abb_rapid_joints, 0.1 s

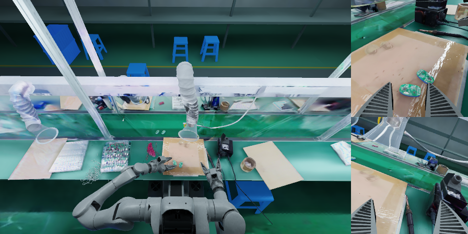R joints -156 7 5 -166 -20 -23 18, 359 -251 121, 92 2 -38, 13 -95 28, 119. L joints 101 65 4 -146 -52 45 -10, 386 28 43, 42 -67 -61, -85 -52 -1, 66. Camera -111 11 1214, 64 0 -77, 0 -100 0
T_ROB_R: MoveAbsJ [-155.6,6.6,4.7,-166.4,-20.2,-22.6,17.7], vmax, fine, tool0;
T_ROB_R: g_MoveTo 118.8;
T_ROB_L: MoveAbsJ [101.4,65.2,4.5,-146.2,-51.7,44.8,-10.0], vmax, fine, tool0;
T_ROB_L: g_MoveTo 65.9;

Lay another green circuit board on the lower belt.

T_ROB_L: MoveAbsJ [100.5,65.0,6.0,-145.7,-51.3,44.7,-9.9], vmax, fine, tool0;
T_ROB_L: g_MoveTo 67.5;
